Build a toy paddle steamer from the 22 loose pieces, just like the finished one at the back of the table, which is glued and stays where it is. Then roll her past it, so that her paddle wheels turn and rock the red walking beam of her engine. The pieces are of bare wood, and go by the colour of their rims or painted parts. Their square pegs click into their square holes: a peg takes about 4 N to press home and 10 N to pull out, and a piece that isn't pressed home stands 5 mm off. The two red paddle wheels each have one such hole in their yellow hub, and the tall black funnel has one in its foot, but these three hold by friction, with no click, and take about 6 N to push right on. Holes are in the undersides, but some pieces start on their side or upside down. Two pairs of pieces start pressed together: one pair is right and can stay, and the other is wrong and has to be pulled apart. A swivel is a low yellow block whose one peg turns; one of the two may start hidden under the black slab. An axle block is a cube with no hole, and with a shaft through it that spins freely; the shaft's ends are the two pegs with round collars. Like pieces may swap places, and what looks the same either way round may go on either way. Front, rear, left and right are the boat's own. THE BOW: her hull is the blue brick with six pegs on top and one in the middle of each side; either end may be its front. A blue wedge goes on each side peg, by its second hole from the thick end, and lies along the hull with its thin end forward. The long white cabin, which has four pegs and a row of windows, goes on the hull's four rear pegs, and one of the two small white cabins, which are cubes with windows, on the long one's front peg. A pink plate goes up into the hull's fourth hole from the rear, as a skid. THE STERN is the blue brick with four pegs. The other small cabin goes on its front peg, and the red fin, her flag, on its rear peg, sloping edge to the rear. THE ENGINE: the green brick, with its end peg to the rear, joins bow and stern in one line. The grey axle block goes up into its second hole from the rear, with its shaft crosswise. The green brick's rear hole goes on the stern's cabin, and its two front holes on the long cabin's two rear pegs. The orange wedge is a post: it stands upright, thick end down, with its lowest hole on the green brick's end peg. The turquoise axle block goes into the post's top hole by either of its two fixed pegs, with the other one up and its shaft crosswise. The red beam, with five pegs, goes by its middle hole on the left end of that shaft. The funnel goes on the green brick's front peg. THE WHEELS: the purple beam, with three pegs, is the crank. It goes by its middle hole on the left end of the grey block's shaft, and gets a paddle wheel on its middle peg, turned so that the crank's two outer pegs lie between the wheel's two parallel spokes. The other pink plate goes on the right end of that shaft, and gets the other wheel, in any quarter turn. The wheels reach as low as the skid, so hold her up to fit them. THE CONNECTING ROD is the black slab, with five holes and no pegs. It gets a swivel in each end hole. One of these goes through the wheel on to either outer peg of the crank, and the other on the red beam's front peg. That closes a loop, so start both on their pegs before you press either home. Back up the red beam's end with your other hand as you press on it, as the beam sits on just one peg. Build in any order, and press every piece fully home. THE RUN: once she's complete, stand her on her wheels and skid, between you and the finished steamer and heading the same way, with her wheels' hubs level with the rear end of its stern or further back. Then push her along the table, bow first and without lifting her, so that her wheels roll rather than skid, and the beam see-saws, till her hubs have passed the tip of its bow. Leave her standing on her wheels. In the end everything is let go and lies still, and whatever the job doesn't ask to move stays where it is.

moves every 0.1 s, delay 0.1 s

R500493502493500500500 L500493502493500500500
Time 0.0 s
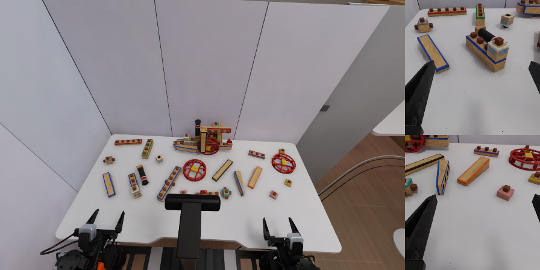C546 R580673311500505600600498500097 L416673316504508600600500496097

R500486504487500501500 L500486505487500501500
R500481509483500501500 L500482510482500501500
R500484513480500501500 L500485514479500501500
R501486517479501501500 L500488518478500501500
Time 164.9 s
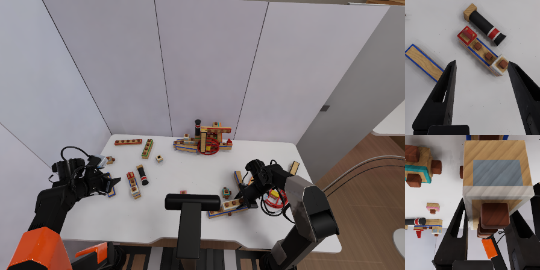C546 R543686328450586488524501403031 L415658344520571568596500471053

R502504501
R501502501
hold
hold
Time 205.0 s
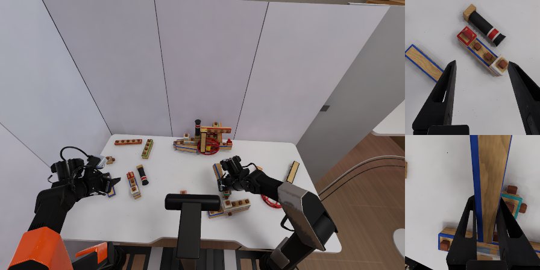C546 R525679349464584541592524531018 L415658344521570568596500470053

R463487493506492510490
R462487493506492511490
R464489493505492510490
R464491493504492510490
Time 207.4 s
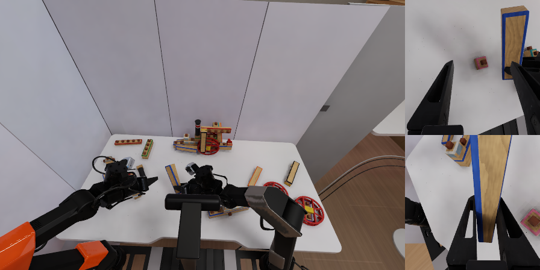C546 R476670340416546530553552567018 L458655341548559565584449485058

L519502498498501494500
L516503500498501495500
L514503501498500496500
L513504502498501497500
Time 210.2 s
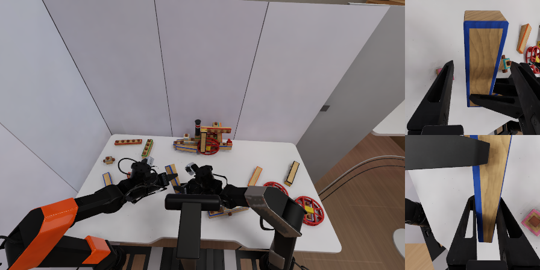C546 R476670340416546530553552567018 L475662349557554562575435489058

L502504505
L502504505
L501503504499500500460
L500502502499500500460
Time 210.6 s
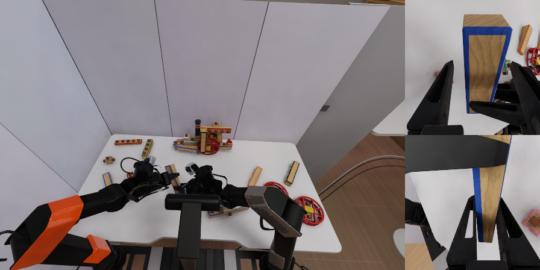C546 R476670340416546530553552567018 L476663350557554562575435489052

L499500501500499500460
L499500501500500500469
L499499501500500500469
L499499501501500500469
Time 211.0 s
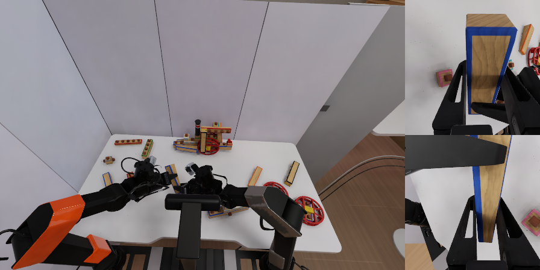C546 R476670340417546530553552567018 L476664350556555561575435489032

hold
hold
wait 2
R500499500500500500522
R500499500500500500522
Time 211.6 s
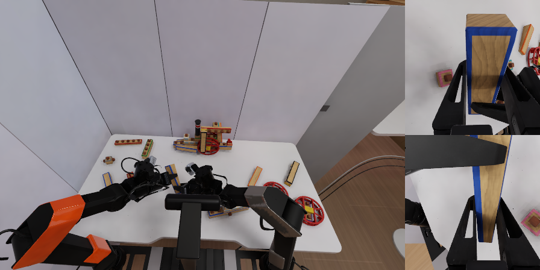C546 R476670340417546530553552567021 L476664350557555562575435489032

R500500500500500500518
hold
hold
hold
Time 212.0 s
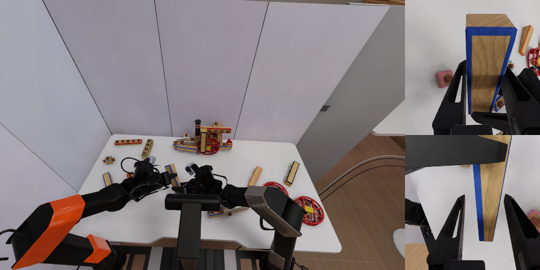C546 R476670340417546530553552567039 L476664350556555562575435489032

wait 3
R510495496
R519489493
R529481492503497495500
R533475495506495490500
R532475498508494488521 L490504500500500502490
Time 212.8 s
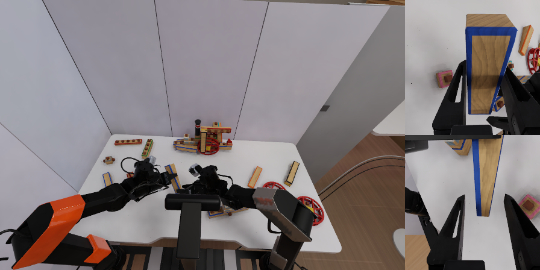C546 R483669337419552527554547570039 L476664350556555562575435489032

R528478499508493488521 L480509501501500505490
R527485499506492487512 L468507501503500510490
R526489499506491486500 L461503500505500513490
R516492501503495492500 L474498500504499507490
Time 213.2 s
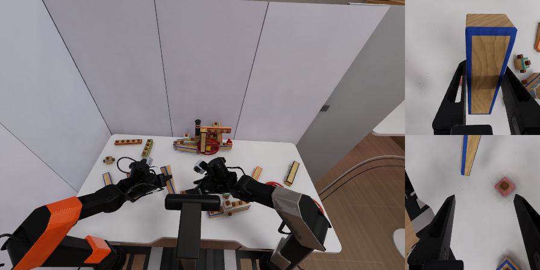C546 R494663336427564524552530580059 L468667350551559562582444486032

R517494500502494492500 L476494501504499508490
R524497499503489489500 L472495501505500514490
R530497500502487488500 L467492502505499516490
R532498500501487489500 L467489502506498516490
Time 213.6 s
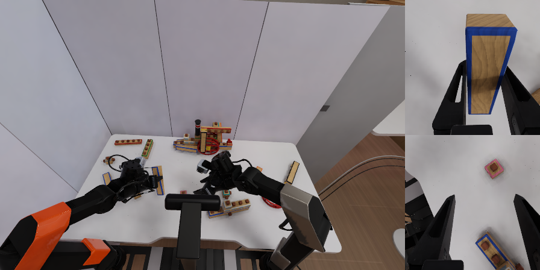C546 R504661335435574516541517589059 L456667350540564565591463481032

R533501500499486491500 L465486500506497516490
R534504500498485492500 L463485496506497516490
R533506501497487495500 L463484492505496513490
R530508501497488497500 L463484488505496511490
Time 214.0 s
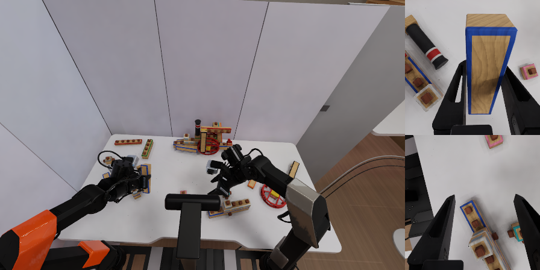C546 R516661334441580502522514597059 L442664349523567570597486482032

R526508500497490498500 L467485487504496509490
R526509500497490501500 L466487486502498507490
R528511499497489503500 L465489485500502507490
R529512500496491503500 L464490485500501506490
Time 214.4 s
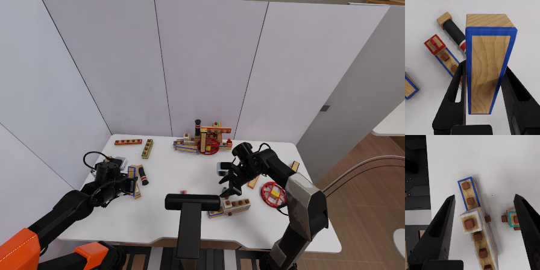C546 R525663333440580492506515599059 L432661345516568571598497481032

R529515499496492505500 L462489494500503503490
R531517499497492508500 L460489502498506500490
R528516499497494507500 L460491507497502499490
R528517499498495509500 L472498507497498499490
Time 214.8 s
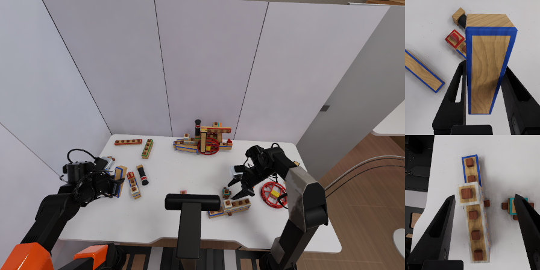C546 R536668333435574482490516598059 L421656342521569569595502469032

R529520498500495512500 L485502504497496499490
R525518499498498509500 L497502501
R522518499498499509500
R519517499501499510500
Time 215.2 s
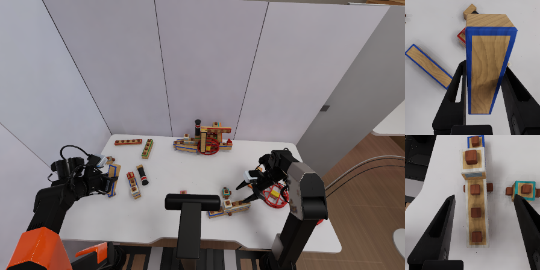C546 R547674332426564478478509597059 L415657344520571567596500471032

R520518499500501509500
R515514499500500507500
R509513499500501505500
R505513498499501504500
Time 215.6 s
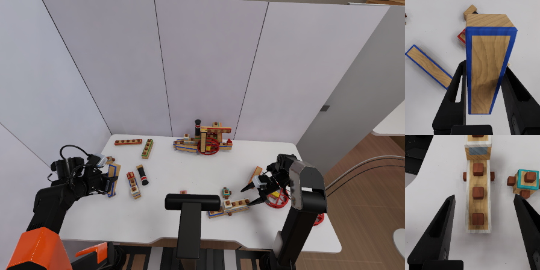C546 R552679332421557479477505597059 L415656344520571567596501471032

R503511498500501504500
R503510499501501503500
R503509499501501503500
R502508500501500503500
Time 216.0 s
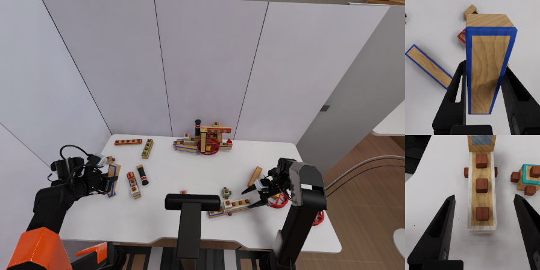C546 R553683331418553480478502597059 L415656344520571567596501471032

R502508500500500503500
R502507500
R502505500
R501502500
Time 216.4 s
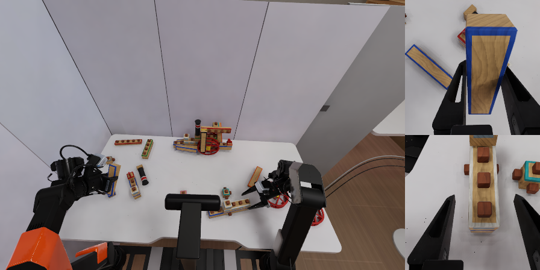C546 R554686331416551480478502597059 L415656344520571567596501471032

hold
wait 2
R493505499501500501500
R487509497
R486508495
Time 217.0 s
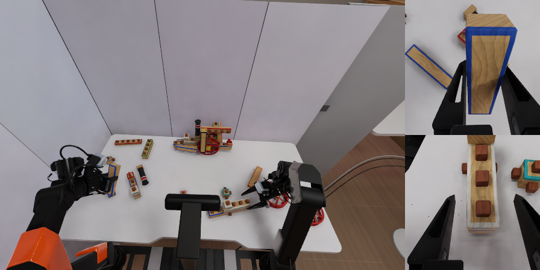C546 R552688331416550481479501598059 L415656344520571567596501471032

R488506495
R490504496
R491503497
R492502498
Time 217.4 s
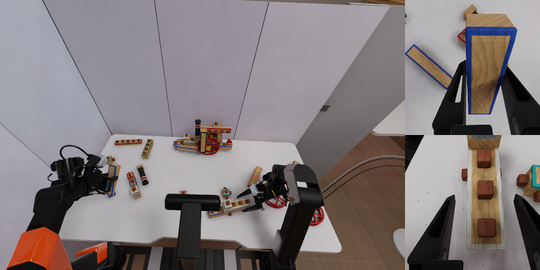C546 R548690330416550480478501598059 L415656344520571567596501471032

R493503498
R494502498
R495502498
R494501498
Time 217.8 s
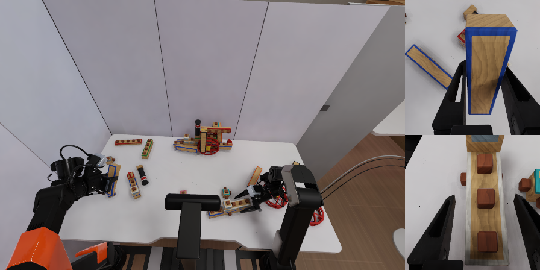C546 R546691329416550480478501598059 L415656344520571567596501471032

R496500498501500500460
R498499498501500500460
R499499499501500500460
R499499500500500500469
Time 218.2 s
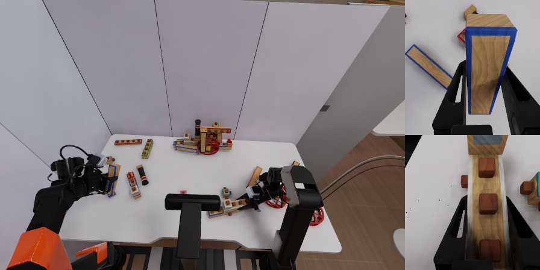C546 R545692329416550481478501598031 L415656344520571567596501471032

R499499500500500500469
R499499500500500500469
hold
hold
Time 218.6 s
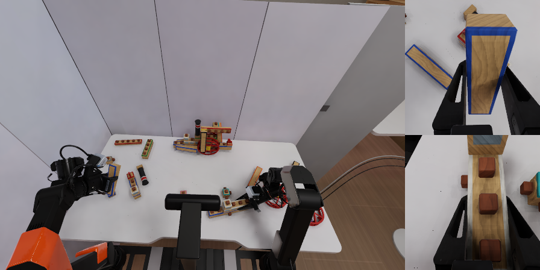C546 R545692329416550481478501598032 L415656344520571567596501471032

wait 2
R500488501 L514505502501505505490
R500477501 L528509504502510511490
R500479502 L529507502502511508490
R497477508499502498490 L529505502502511507490
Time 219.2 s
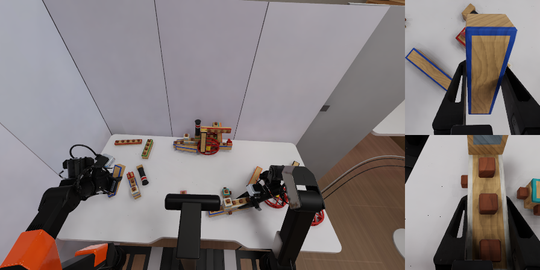C546 R545687329416550481478501598031 L420659345518573566594509466032

R494472515497504496490 L528506504503509510490
R493470517498503496490 L533507503503512509490
R491473521497505496490 L533508502502512508490
R489476526495508495490 L531508503502510509490
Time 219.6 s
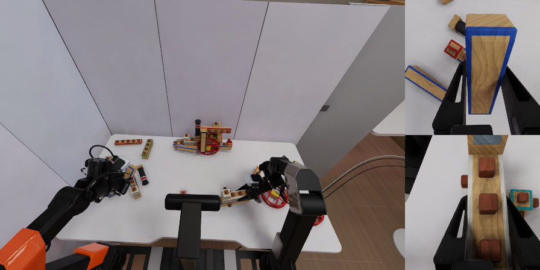C546 R543678334418554482484508598031 L430661346516572568587522457032

R488477529496508494490 L533509504503511510490
R492486518498504497490 L524507502501508506490
R491492521497505497490 L525509502501508506490
R488495528493510496490 L529509504504509509490
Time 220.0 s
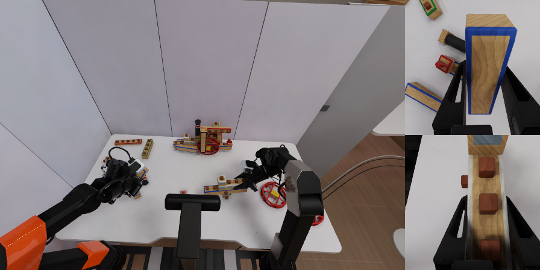C546 R539670344420559488497517599031 L439663347514571569579534449032

R487494532496509497490 L533510503504511509490
R487502532496509497490 L534513503503511510490
R486508535494511497490 L535513504504510511490
R487510532495509498490 L534512503503510509490
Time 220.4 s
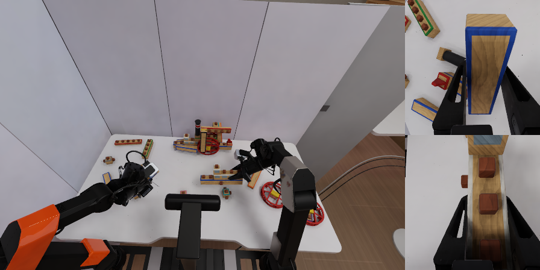C546 R535668354421562494512523597031 L450665349514568572569545444032

R488515529496509499490 L536514503504511510490
R489520528495510500490 L537514504506510511490
R491519522497507500490 L534513503505509509490
R493519516497505500490 L535515503504509510490
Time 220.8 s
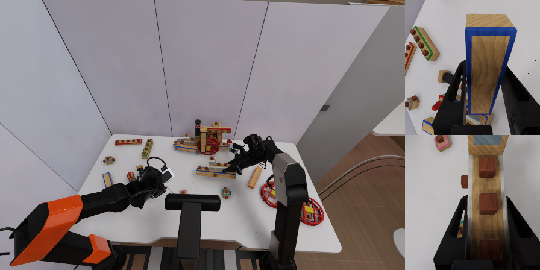C546 R530674366422563502526530592031 L464669351515563576554559440032

R494518514497505501490 L536515504506509510490
R495517512498504501490 L536514503506509509490
R498511507 L536515503506509509490
R499505503 L537515504506509509490
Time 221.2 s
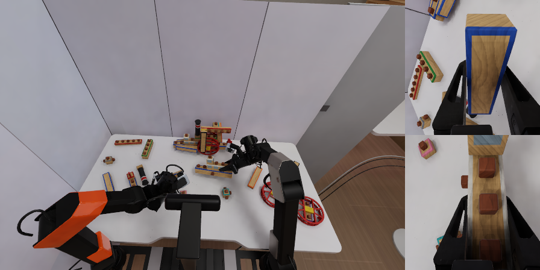C546 R528679370422562504531533589031 L475671352516558580542569441032

L537516504506509509490
L538516504507508509490
L539516504508508508490
L541516504508509507490
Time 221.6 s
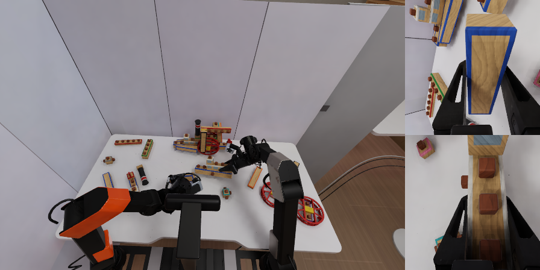C546 R528680370422562504531533589031 L490675355520550584526580446032

L526514502504505505490
L525513502505504505490
L531511504507506506490
L538512503508507505490
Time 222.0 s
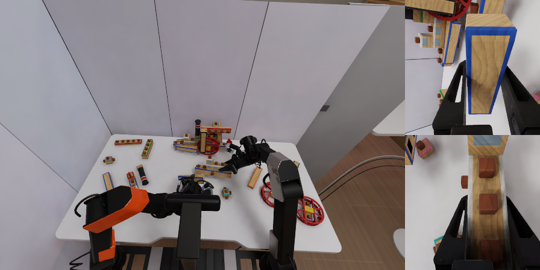C546 R528680371422562504531533589031 L499678356522545586518585451032

L533516503506506505490
L528516503505505504490
L523513503504504504490
L518510502503503503490
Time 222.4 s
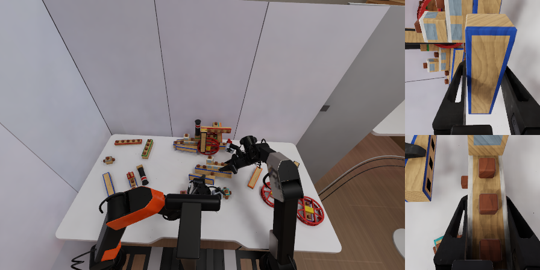C546 R528680371422562504531533589031 L511682358527539588509590458032

L513508504502502502490
L510506505
L508505506502501500490
L507504505
